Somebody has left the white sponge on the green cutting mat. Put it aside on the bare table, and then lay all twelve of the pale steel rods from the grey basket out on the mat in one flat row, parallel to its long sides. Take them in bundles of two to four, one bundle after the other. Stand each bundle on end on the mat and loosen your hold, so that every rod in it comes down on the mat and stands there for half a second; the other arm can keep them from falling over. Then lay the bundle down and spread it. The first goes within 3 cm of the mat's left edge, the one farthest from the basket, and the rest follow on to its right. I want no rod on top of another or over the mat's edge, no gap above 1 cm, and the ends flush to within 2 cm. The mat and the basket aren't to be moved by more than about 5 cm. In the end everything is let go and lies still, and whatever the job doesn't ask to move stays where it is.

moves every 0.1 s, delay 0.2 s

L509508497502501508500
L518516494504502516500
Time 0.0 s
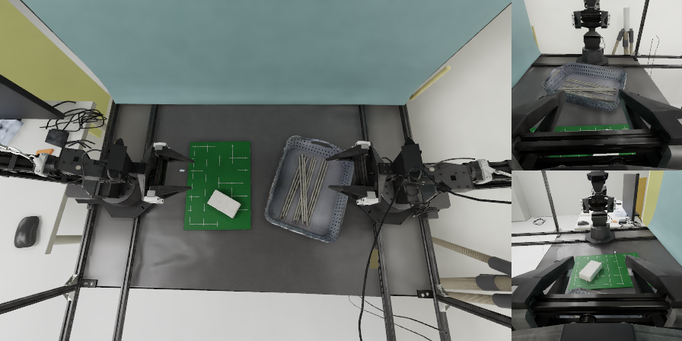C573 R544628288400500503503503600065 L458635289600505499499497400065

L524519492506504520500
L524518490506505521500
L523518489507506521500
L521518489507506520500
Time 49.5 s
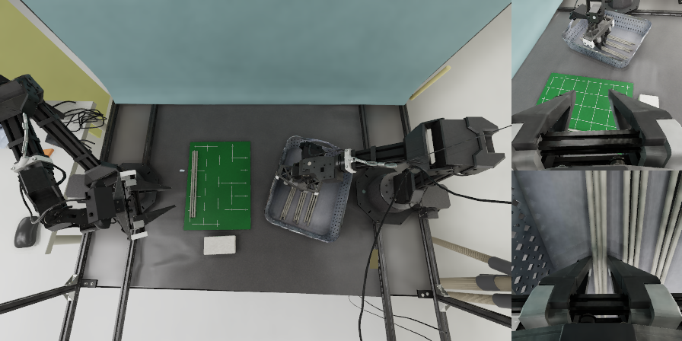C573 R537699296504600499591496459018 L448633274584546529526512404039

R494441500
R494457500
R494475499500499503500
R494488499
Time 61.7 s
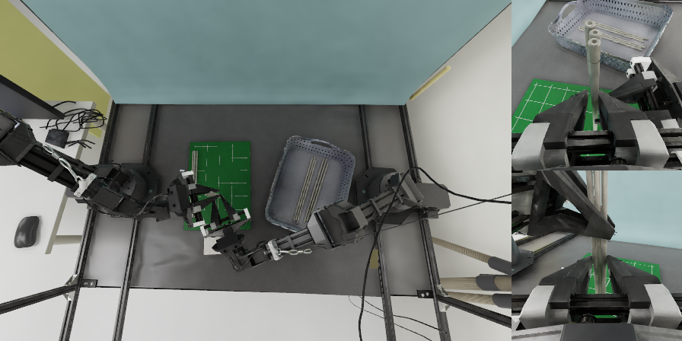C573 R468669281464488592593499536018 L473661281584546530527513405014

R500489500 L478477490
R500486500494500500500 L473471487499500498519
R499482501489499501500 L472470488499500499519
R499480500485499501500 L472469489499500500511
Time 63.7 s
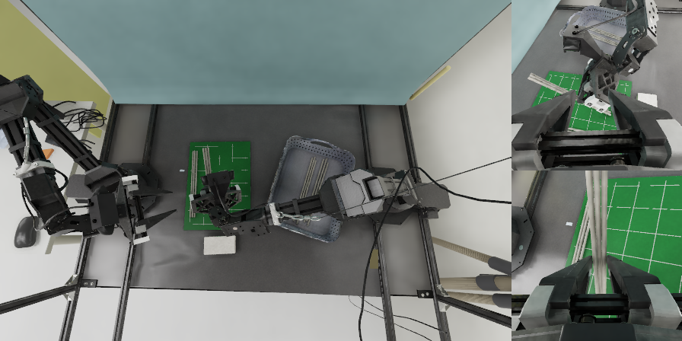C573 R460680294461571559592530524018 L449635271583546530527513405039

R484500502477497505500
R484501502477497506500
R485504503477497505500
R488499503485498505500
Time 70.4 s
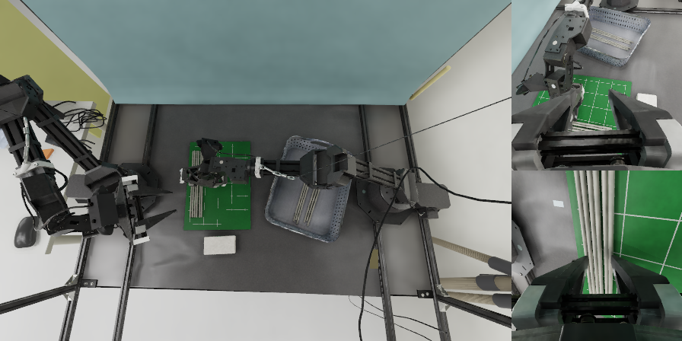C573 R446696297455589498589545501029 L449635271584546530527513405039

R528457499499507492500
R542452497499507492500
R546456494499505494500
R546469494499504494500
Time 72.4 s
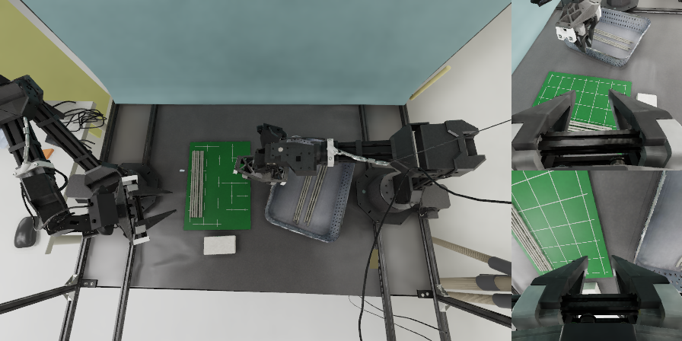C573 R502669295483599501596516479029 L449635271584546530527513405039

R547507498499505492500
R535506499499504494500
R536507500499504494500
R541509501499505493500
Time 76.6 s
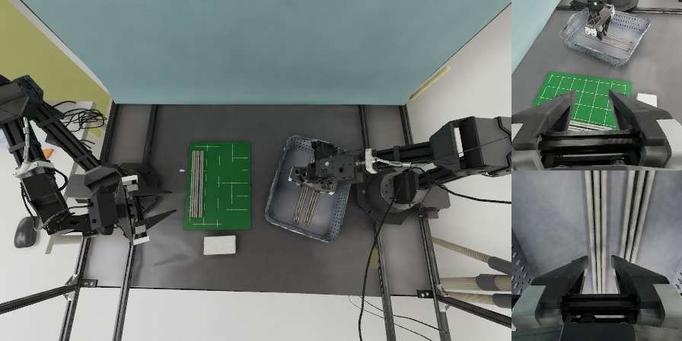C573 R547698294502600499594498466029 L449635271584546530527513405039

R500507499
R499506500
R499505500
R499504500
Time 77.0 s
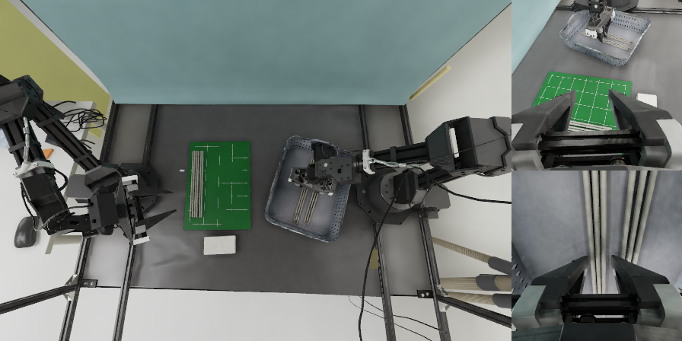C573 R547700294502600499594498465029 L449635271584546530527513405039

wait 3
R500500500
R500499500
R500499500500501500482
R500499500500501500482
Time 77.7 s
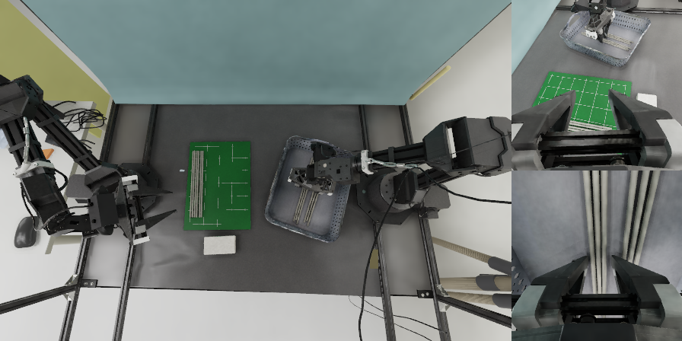C573 R547701294502600499594498465025 L449635271584546530527513405039

R499499500500500501489
R499499500500500501493
R500500500500500500493
R500500500500500500493
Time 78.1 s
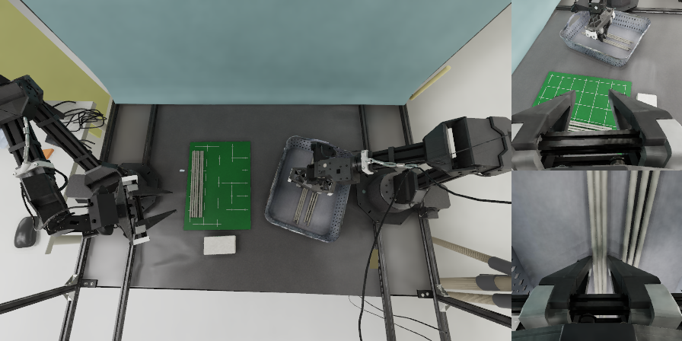C573 R547700294502600499594498465018 L449635271584546530527513405039

R500495500
R500491500
R499478500
R498466500
R495452500
R493444501
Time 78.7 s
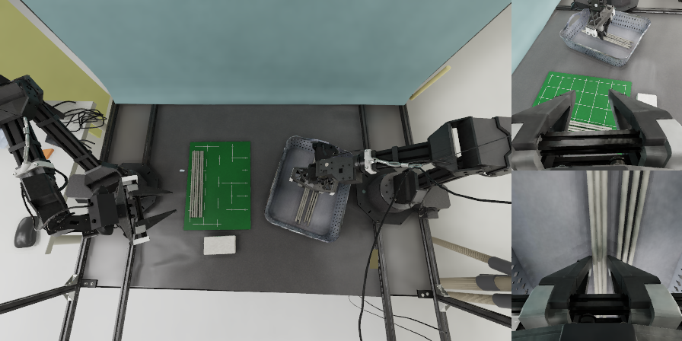C573 R549696294504600499594496465018 L449635271584546530527513405039

R493460500
R494478500
R494491499
R494494499
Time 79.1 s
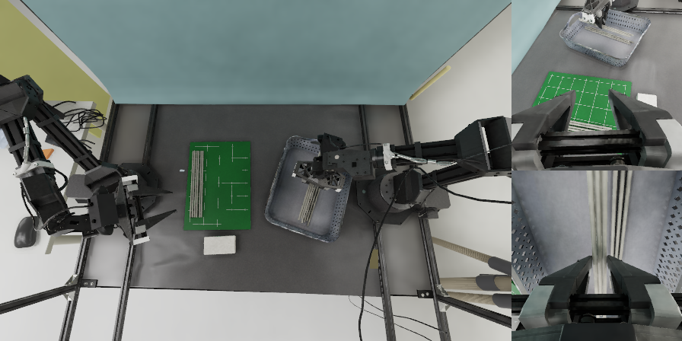C573 R548684295504600499593496464018 L449635271584546530527513405039

R493494499
R493494499
R494496499
R496497499
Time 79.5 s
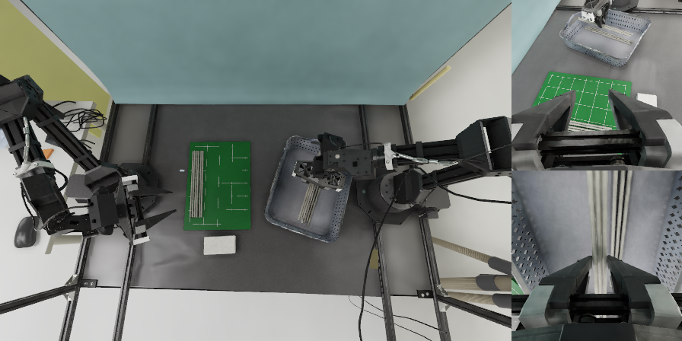C573 R547683295503600499593497464018 L449635271584546530527513405039

R498498499
hold
hold
hold
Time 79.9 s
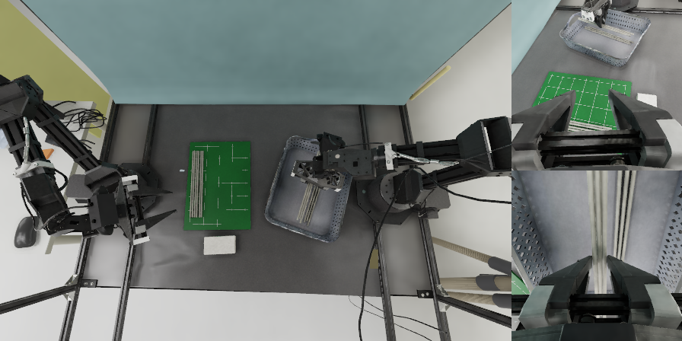C573 R547682294502600499594498465018 L449635271584546530527513405039

hold
R495486501507498500490
R490471502515495500490
R492476501513496500504
R487476499512496500500
R481474500513497500490
R476471499514496500490
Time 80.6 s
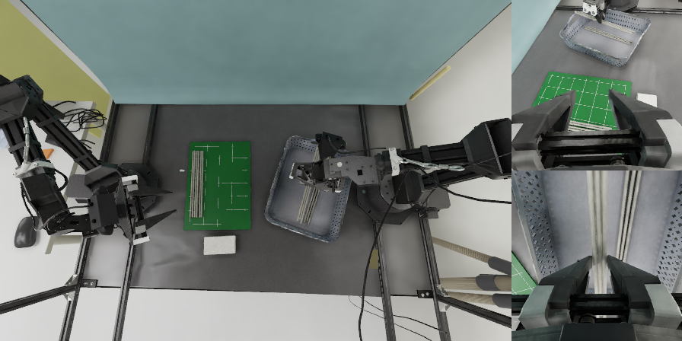C573 R543674294501599513595503470018 L449635271584546530527513405039

R471477496515496500504
R466482495516496500500
R464485495516496499490
R462489494515496499490
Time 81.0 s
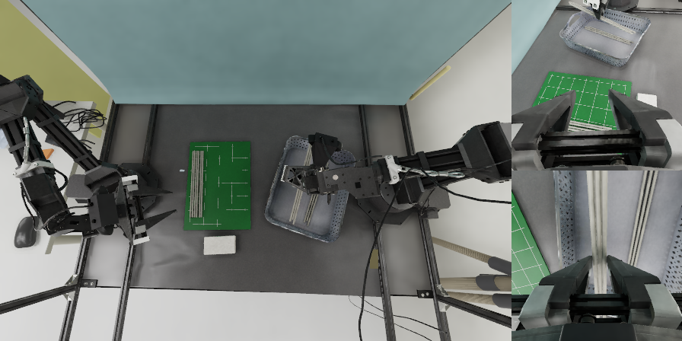C573 R533665293499595530597508476018 L449635271584546530527513405039

R461491494516496500504
R461493495516497500500
R460494494516496500490
R459494494516496500490
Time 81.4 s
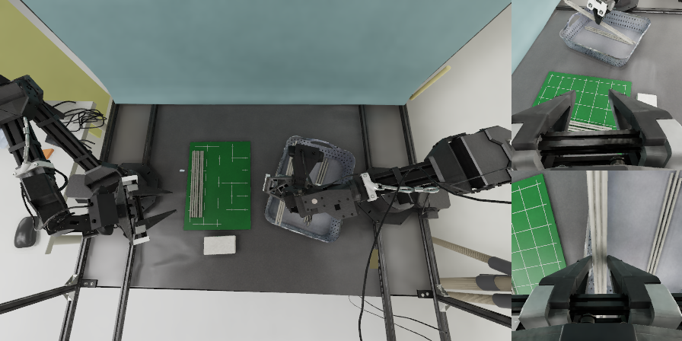C573 R520661289498589546598511484018 L449635271584546530527513405039

R460494495516496501504
R460495495516497501500
R459496496516496501490
R459495496516496501490
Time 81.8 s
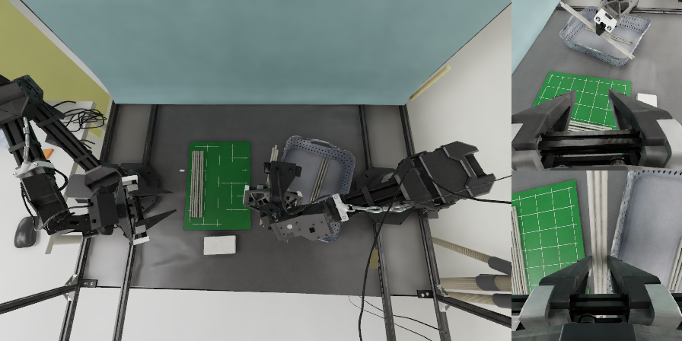C573 R504660286494578562599513492018 L449635271584546530527513405039

R459495496518495501504
R458495496519495501500
R468495497516496501490
R469494497517495502490
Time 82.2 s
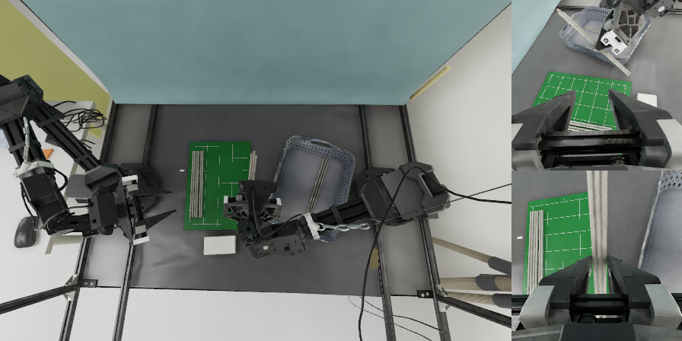C573 R491661284491567574599514500018 L449635271584546530527513405039

R467492498520495502504
R467492498522494502500
R470492497523493502490
R475490498523493502490
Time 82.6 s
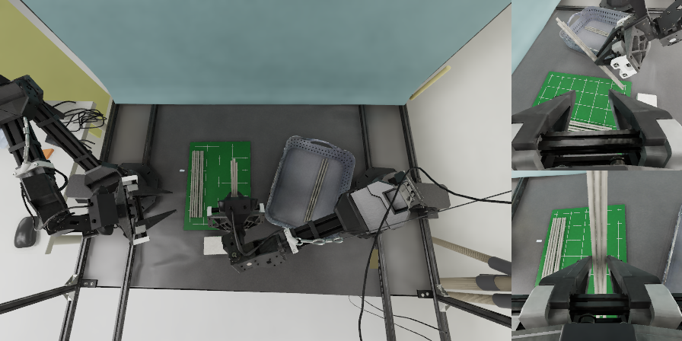C573 R480662282485551585599512510018 L449635271584546530527513405039

R478489498524493502504
R482488498524493502500
R484487499524493503490
R488487499523493503490 L508505502
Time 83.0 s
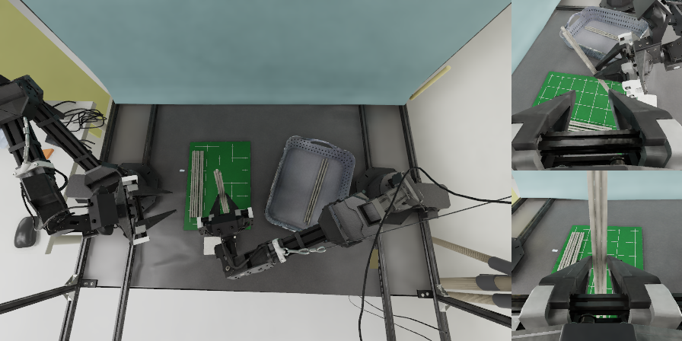C573 R472662281476524594597507523018 L449635271584546530527513404039

R490487499523493503504 L515511505
R495489500523493502500 L525519511
R498491500523493502490 L529525514
R499492499517494502490 L522521511
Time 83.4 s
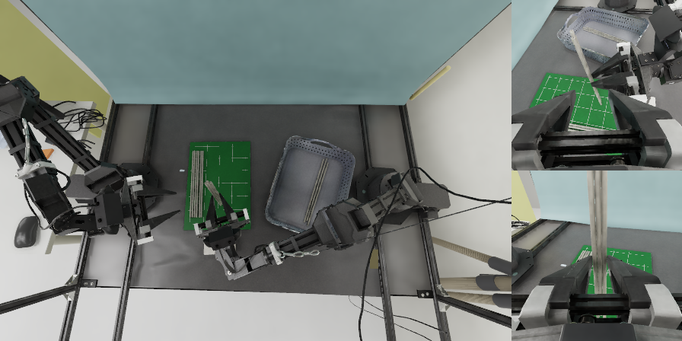C573 R469660281469502595595502531018 L453637272584546529526512404039

R499495500509497502504 L522521511
R500498501504499502500 L523522510
R500499501503499502490 L521520511
R500499502 L518518511
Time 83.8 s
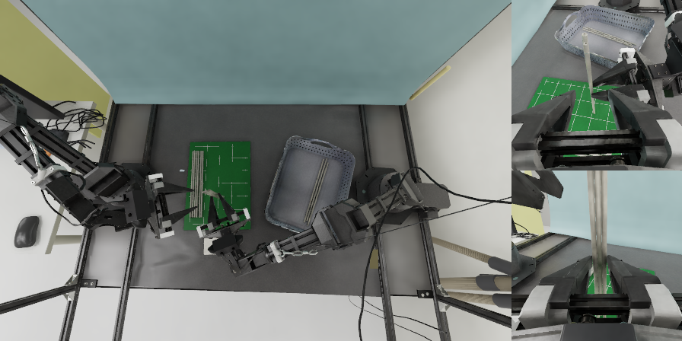C573 R469661281465491593594498535018 L462644275584546529526512404039

R500498502502500502504 L515516509
R500498502 L513514508
R500497502501500502490 L510512508
R500495502 L506509506
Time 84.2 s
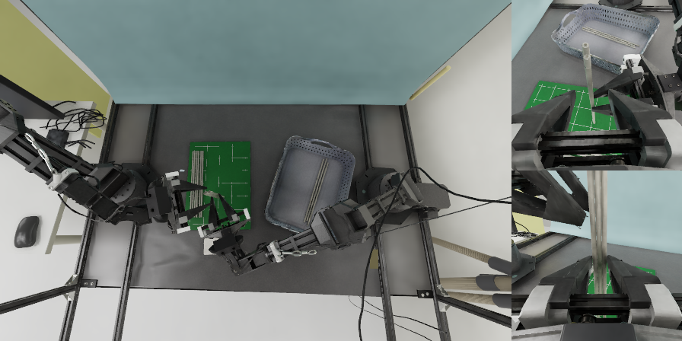C573 R469663281464490593593497536018 L468649277584546529526512404039

R500494503501500503504 L505508506500499500480
R500495503 L504508505500499500480
R500495503501500502490 L504508506500499500488
R500494503 L505508506
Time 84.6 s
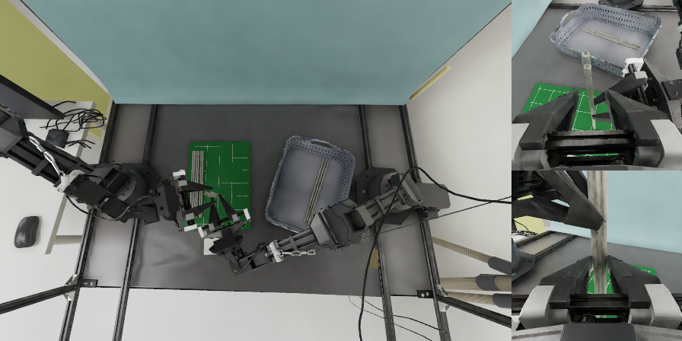C573 R469664281464490593593497536018 L471651278584546529526512404021

R500494503501500502504 L505508506
R500495503 L503507506
R500495503501500502490 L501504505
R500495502 L499503505
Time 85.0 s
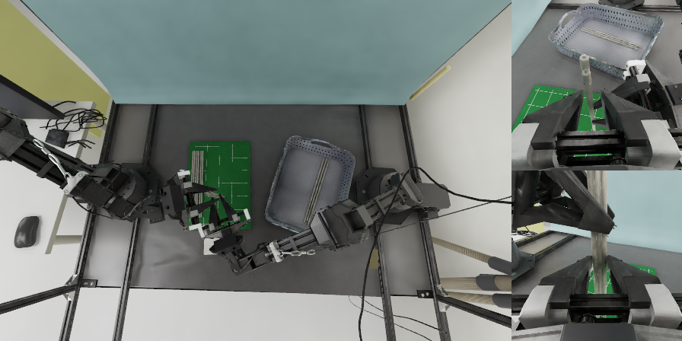C573 R469664281464490593593498536018 L473653279584545529526512404020

R500495503501500502504 L498502504
R500495503 L498503504
R500495502501500501490 L498503504
R500496501 L498502503
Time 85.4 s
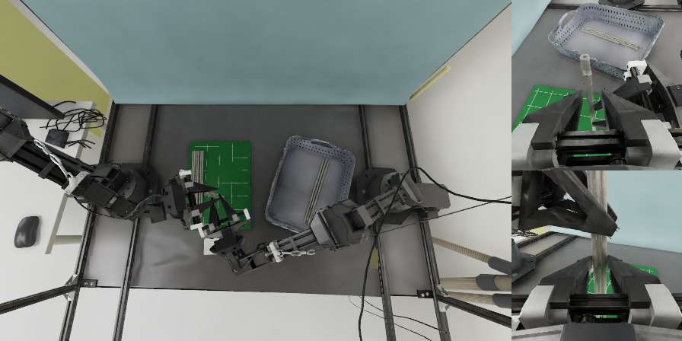C573 R468664281464489593593498536018 L474653279584546529526513404020

R501497502500500501504 L499501502
R500497502
R500496502500500501490
R500495501
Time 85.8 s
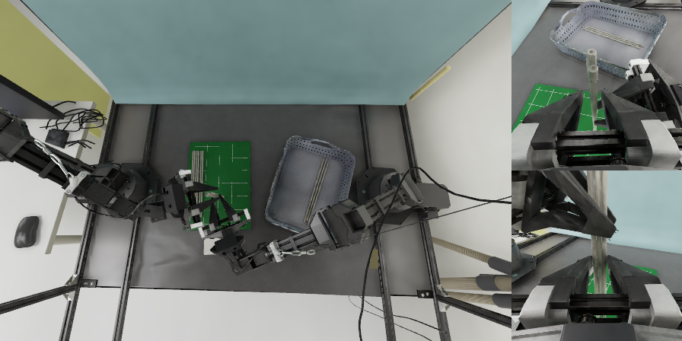C573 R469664281464488592593498536018 L473654280584546529527513404020

R500496500500500500504
R500497500
R500497500499500500490
R500497500
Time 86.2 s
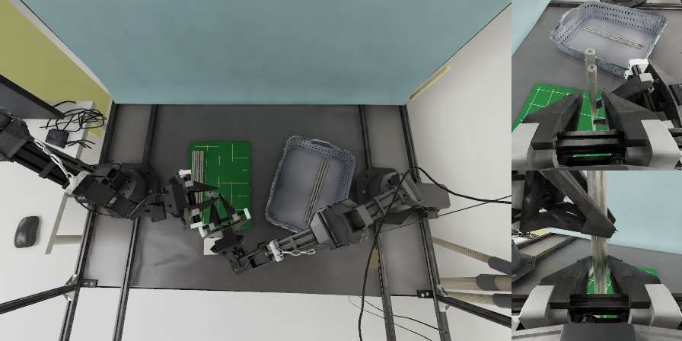C573 R469664281464488592593498536018 L473654280584546529527513404020

R500498500500500500504
hold
R500500500500500500490
hold
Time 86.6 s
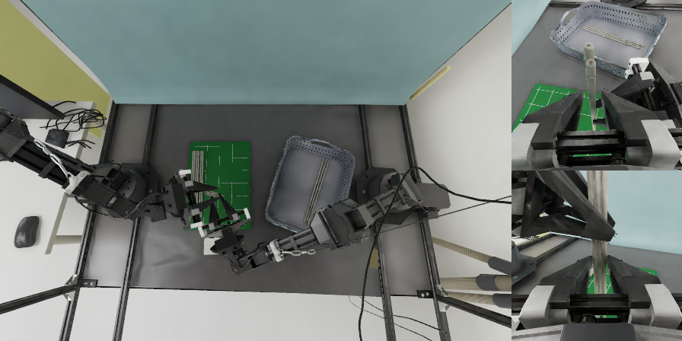C573 R469663281464488592593499536018 L473654280584546529527513404020

R500500500500500500504 L500500500500500500486
L501500501500500500486
R500500500500500500490 L501500500500500500493
hold
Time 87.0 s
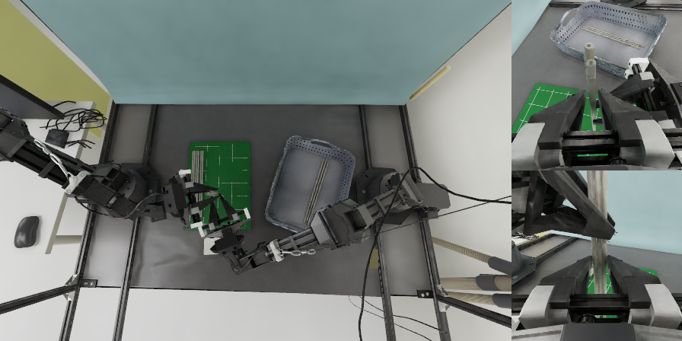C573 R469663281464488592593499536018 L473654280584546530527512404005

R500500499500500500504
hold
R500502500500500500509 L501502500
R500504499 L501503500
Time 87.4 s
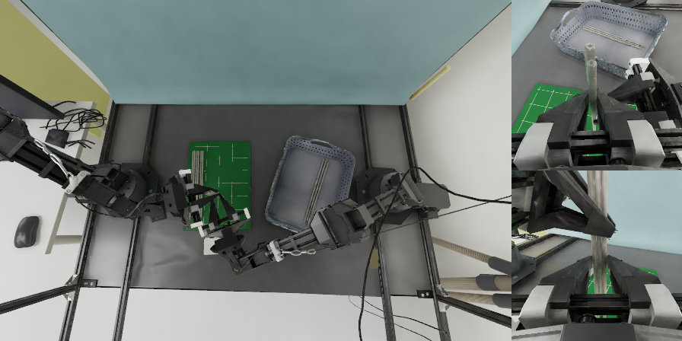C573 R469663281464488593593499536018 L473654280584546530527512404004

R500507500 L500506501
R500509501 L500509501
R500511500 L499511501
R499513500 L499512501
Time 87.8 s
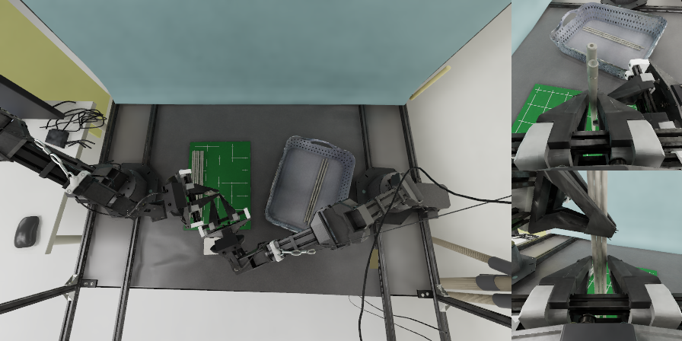C573 R469663281464488593593499536018 L473654280584545529527511404004

R499516501 L499512501
R499518501 L499512501
R499518501 L499512501
R499518502 L499512501
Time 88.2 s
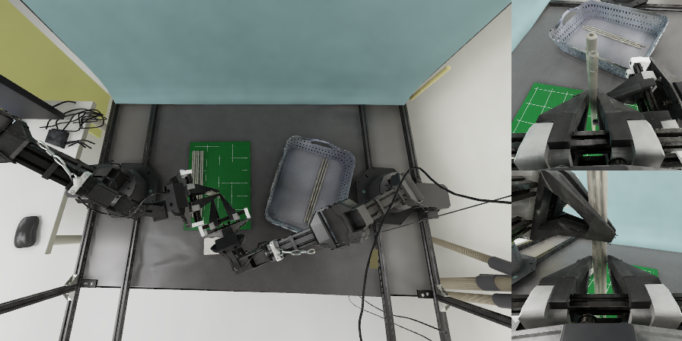C573 R469664281464489593593500536018 L473657281584545529527511404004

R499519501 L499511501
R499519501 L499510501
R500520502500501498514 L499508501501501502505
R500520502 L500505501501501502505
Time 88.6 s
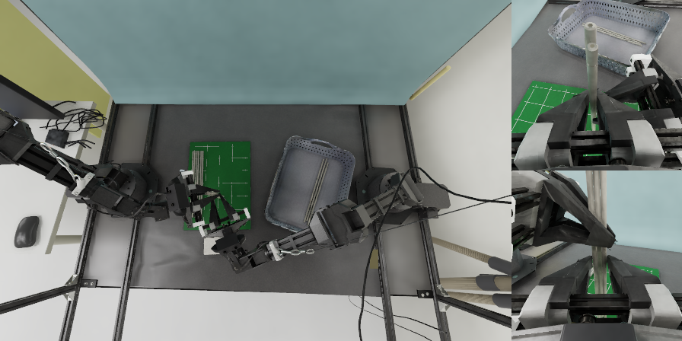C573 R468665281464487592593500537018 L473659281584545529527511404004

R500516502500501498496 L500504501
R500514501500501499495 L499503501
R500514501500501499495 L499503500
R500511501 L499503500
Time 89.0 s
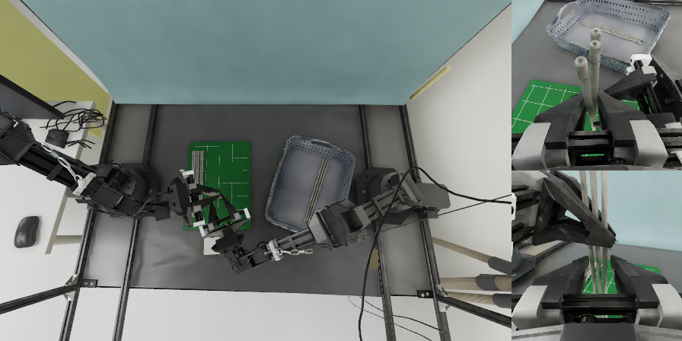C573 R468667281464488593593500536023 L473660281584546529526511404007

R500506501
R500503500
hold
hold
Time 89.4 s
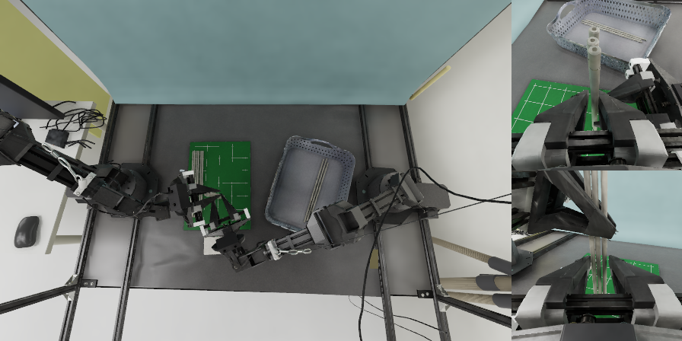C573 R468669282465488593593499536022 L473661281584546529526512404007

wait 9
R500500500500499500494
R500500500500500500494
R500500500500500499489
R500500499500500499490
